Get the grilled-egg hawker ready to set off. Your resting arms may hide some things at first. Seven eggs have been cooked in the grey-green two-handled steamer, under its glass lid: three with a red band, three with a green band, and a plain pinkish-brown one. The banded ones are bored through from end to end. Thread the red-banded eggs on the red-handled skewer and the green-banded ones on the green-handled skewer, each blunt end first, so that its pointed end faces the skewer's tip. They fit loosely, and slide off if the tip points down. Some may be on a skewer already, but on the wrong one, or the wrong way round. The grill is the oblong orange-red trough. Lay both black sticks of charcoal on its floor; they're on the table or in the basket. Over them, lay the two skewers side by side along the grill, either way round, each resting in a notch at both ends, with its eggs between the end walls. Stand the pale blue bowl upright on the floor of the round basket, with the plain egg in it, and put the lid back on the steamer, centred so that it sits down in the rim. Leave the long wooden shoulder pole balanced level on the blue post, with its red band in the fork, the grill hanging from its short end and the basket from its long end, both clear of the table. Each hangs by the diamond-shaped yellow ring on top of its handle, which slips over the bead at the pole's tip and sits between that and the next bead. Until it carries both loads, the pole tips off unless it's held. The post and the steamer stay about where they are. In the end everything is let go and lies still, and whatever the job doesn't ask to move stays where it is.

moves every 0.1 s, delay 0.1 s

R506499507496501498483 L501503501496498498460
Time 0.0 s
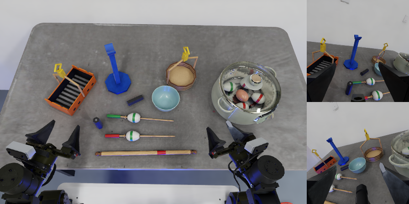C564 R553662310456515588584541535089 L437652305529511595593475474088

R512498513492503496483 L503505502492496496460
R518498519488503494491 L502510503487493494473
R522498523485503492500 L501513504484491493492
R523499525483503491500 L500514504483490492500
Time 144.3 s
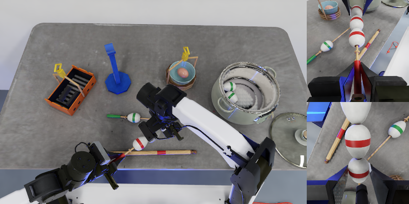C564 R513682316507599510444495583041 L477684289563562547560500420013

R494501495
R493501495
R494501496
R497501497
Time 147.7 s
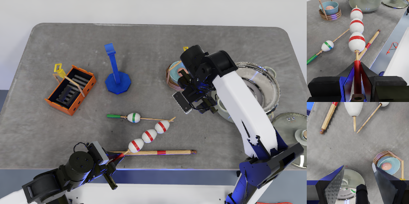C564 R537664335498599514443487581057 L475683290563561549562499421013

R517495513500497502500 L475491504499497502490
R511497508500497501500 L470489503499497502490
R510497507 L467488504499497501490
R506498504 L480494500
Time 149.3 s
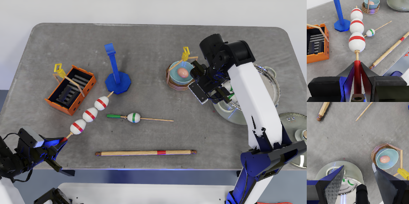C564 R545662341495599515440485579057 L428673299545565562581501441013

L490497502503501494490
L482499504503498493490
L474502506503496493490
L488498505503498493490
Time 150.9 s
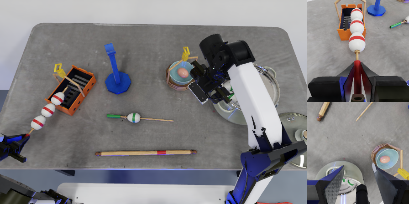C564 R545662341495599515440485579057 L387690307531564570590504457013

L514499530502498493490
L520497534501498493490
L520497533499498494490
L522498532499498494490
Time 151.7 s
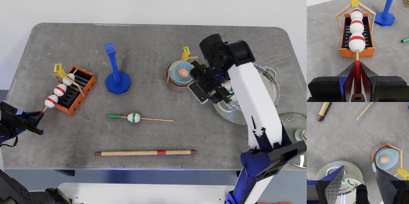C564 R545662341495599515440485579057 L397690332530565570591503458013

L515504514498499495490
L515505510498500495490
L515506507499501496490
L513505505499501496490
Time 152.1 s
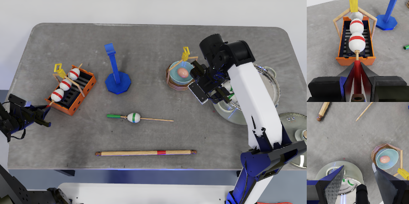C564 R545662341495599515440485579057 L401691336530565570591502459013

L511506502498500496490
L510507499498500496490
L510508497499501497490
L511507497499501497490
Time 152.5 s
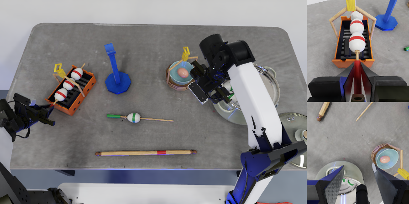C564 R545662341495599515440485579057 L403693338529565570592502460013

L511505497499501497490
L508503498499501497490
L506502498499501496490
L505501498499501496490
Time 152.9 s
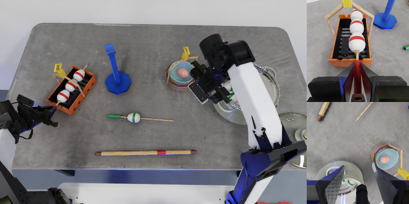C564 R545662341495599515440485579057 L404694337529566570592502460013

L506501498499501496490
L506501498499501496490
L506501498499502496490
L506501498499502497490
L506502497499502497490
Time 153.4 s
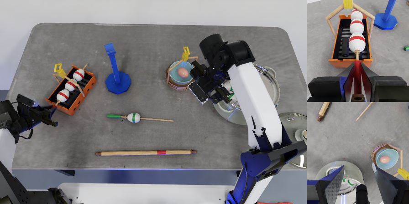C564 R545662341495599515440485579057 L404694338529565570592502460013

L506503497499502496490
L506502497499502496490
L506502497499502496490
L507502497499502497490
L507501497499502497490
L506501497499502496490
L509506496499502496490
L512511495499502495490
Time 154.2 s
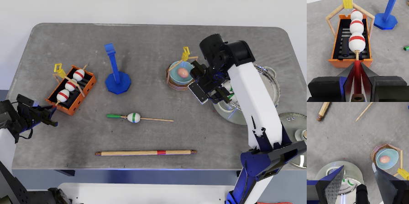C564 R545662341495599515440485579057 L404694337529566570592502460013

L511513496499502495490
L508511499499502496490
L507506499499502496490
L507506498499501496490
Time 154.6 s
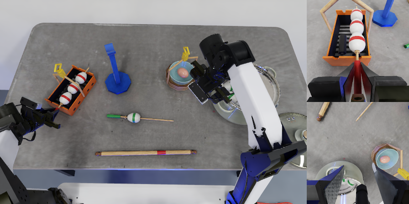C564 R545662341495599515440485579057 L406698337530566569591501459013

L507508498499501496490
L507509498499501496490
L506509498499501496490
L505509498499501497490
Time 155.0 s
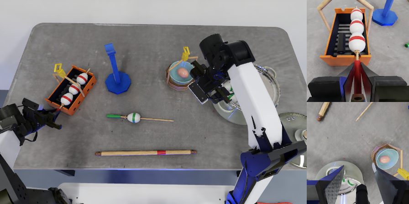C564 R545662341495599515440485579057 L406700337531565569591501459013

L505508497499501497490
L505506496498501497490
L505505496497501496490
L505505496497501496490
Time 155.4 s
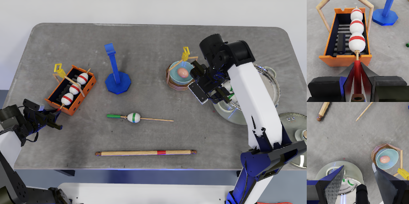C564 R545662341495599515440485579057 L406701337531564570591501459013

L505505495497501497490
L505505495498501497490
L505506495497501497490
L505505495497501497490
L505505495497501497490
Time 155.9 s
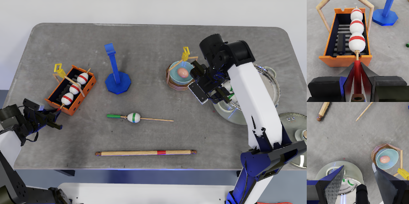C564 R545662341495599515440485579057 L406701338531564570591501459013

L505505495497500497490
L505505495497500497490
L505506495497501497490
L505506495497501497490
L505505495497501497490
L505505495497501497516
L505506495497501497516
L505506495497501497512
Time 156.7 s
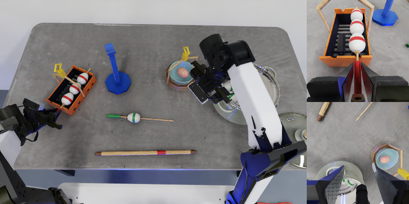C564 R545662341495599515440485579057 L406701338531564570591501459021

L506507493497501496500
L505507493497500496500
L505507494497500497500
L505506494496500497500
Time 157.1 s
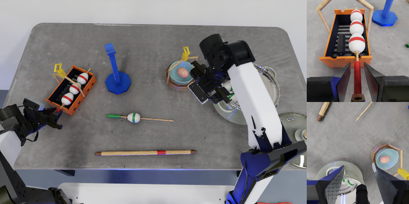C564 R545662341495599515440485579057 L406701338531564571591502459027

L503496490496500497500
L501486486496500496500
L508480483495506497500
L518479481494511497500
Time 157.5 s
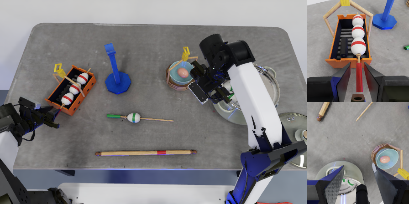C564 R545662341495599515440485579057 L405695337531563571591503458027

L529492485493516498500
L535505489493519498500
L537513492493521499500
L536513493494521499500
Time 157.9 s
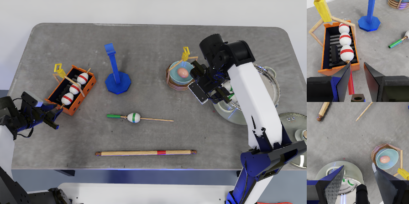C564 R545662341495599515440485579057 L415690335544566561579504439027

L536512494494520500500
L536511493494520500500
L535511493494520500500
L534512492494520500500
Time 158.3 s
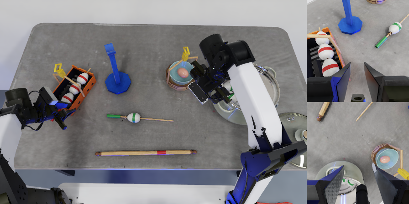C564 R545662341495599515440485579057 L425691337554569549563505423027

L534512492493520500500
L534512492493520501500
L533512491493520501500
L532512490493519501500
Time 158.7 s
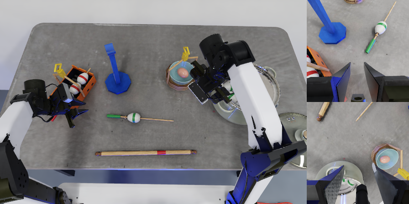C564 R545662341495599515440485579057 L439694338563572530538506408027

L531512490493519502500
L531512490493520502500
L530511490492520502500
L528511489492519502500
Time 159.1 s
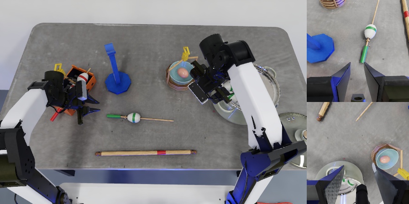C564 R545662341495599515440485579057 L449695340565574516516507402027

L518510487492512502500
L514511487493509502500
L514511489493509501500
L515512488492509501500
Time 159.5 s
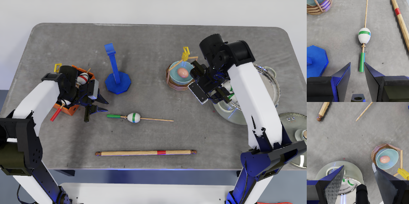C564 R545662341495599515440485579057 L457697340565576504500506400027

L512511487492508501500
L507509488493505501500
L504510488493503501500
L503512488493501500500
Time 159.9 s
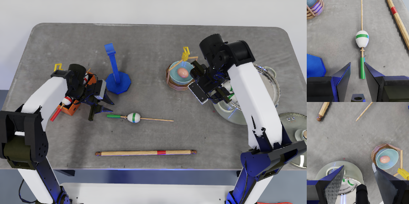C564 R545662341495599515440485579057 L461699340564577498491505401027

L503513487493501500500
L503512489493501500500
L504512489493501500500
L503510489494501500500
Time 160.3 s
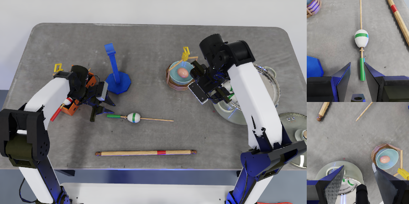C564 R545662341495599515440485579057 L462702340564577497490505401027

L501508489494500500500
L500506489493500500500
L500505489493500500500
L500505488493500500500
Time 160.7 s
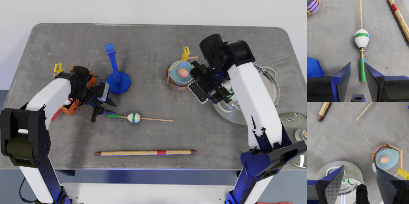C564 R545662341495599515440485579057 L462702340564577497489505401027

L500506487493500500500
L500506488493500500500
L500505489493500500500
L500505489493500500500
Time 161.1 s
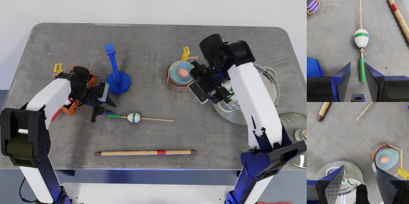C564 R545662341495599515440485579057 L462702340564577497489505401027

L500506488493500500500
L500506487493500500500
L500505488493500500500
L500505489493500500500
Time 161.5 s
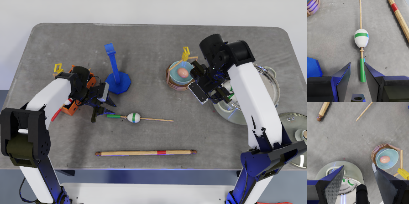C564 R545662341495599515440485579057 L462703340564577497489505401027

L500505489493500500500
L500505488493500500500
L500506487493500500500
L502513484493500500511
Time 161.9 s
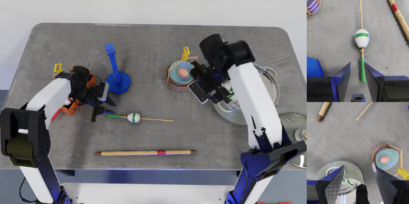C564 R545662341495599515440485579057 L462702340564577497489505401027

L504518483493500500511
L504514485493500500506
L504513488494500500500
L504515488494500500500
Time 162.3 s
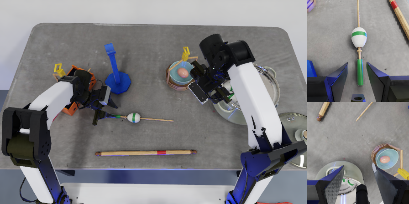C564 R545662341495599515440485579057 L464706338564577497489505401038

L504516487493500500500
L503515487493499500500
L501511488493499501500
L501510489493500501500
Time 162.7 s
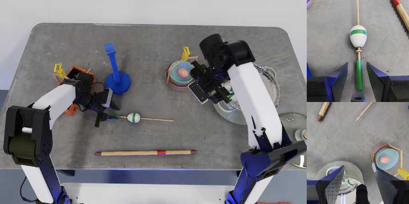C564 R545662341495599515440485579057 L465710338564577497489505401038

L502511489493500500500
L502514487493500500500
L502512488493500500500
L501509488493499500500
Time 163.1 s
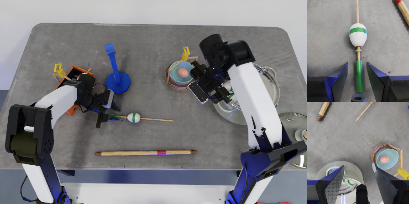C564 R545662341495599515440485579057 L466712337563577496489504401038

L501506488493499500500
L500505488493500500500
L500505488493500500500
L500505488493500500500
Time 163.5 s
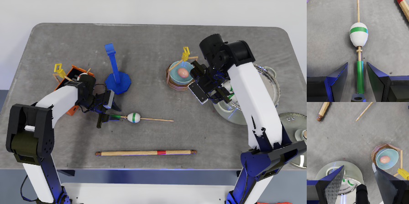C564 R545662341495599515440485579057 L466712338564577497489505401038

L500505487493500500500
L500506487493500500500
L500506487493500500500
L500505488493500500500
L500505488493500500500
L500505488493500500500
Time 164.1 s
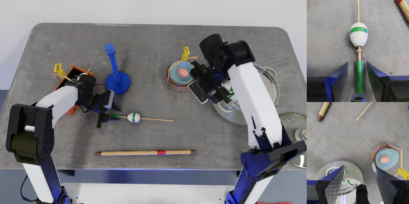C564 R545662341495599515440485579057 L466712338564577497489505401038

L500506487493500500500
L500506487493500500500
L500505488493500500500
L500505488493500500500
L500506487493500500500
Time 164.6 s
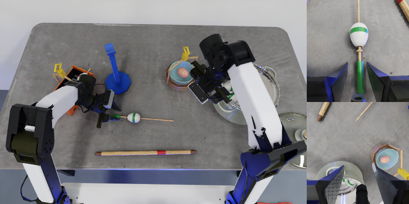C564 R545662341495599515440485579057 L466712338564577497489505401038

L500506487493500500500
L500505487493500500500
L500505488493500500500
L500505488493500500500
L500505488493500500500
